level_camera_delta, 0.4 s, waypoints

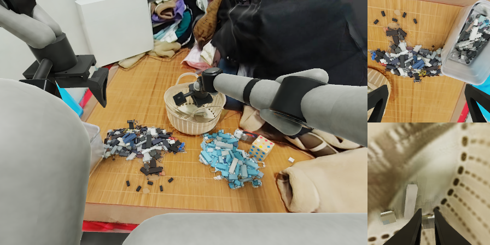R 62 512 610, -2 94 34, -35 -33 88, 14. L -220 246 301, 0 100 3, -100 0 -5, 89. Base. Camera 549, 0 72 70, 100 1 0

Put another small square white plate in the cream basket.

R495513500499500500514 L500500500500500500500 B500500500
